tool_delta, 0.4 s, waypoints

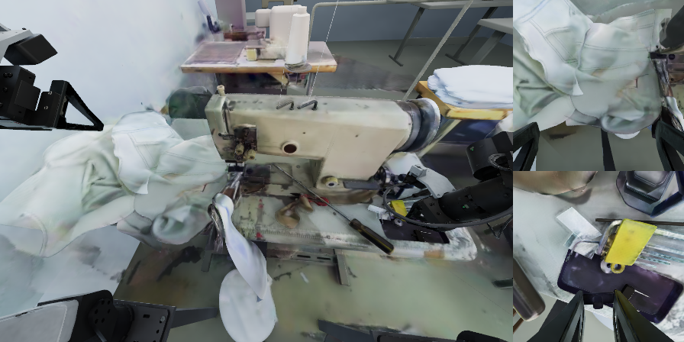R 378 412 171, -8 98 20, 95 2 30, 27. L -329 153 240, 5 87 49, 100 -1 -9, 98. Camera 476, -4 78 63, 100 5 0

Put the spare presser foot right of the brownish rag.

R518432504485499564495 L500500500
